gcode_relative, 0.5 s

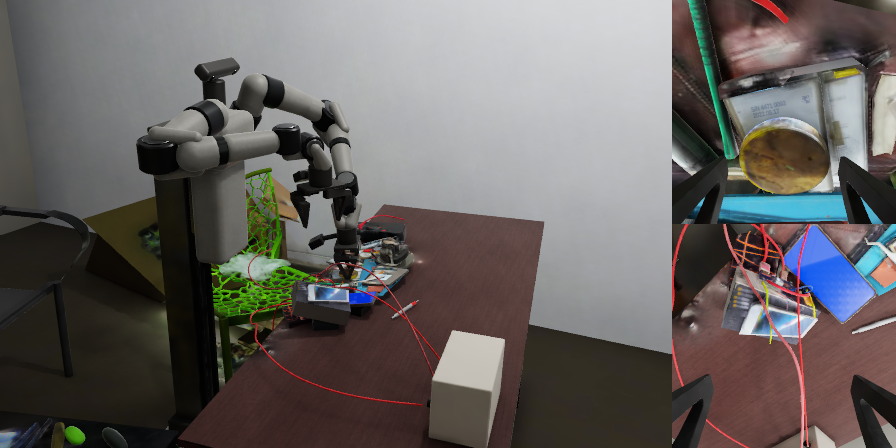R 356 -154 273, 1 2 -100, 63 78 2, 89. L 341 92 33, 6 2 -100, -22 98 1, 69. Camera 930 -1583 823, -33 88 -34, 94 35 0

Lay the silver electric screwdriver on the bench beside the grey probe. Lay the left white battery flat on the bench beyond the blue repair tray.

T1 G91 G1 X-5.8 Y23.9 Z-18.3 A-0.4 B-2.9 C9.9 S79.4
T2 G91 G1 X-5.0 Y7.1 Z23.3 A0.4 B-0.5 C3.5 S70.4
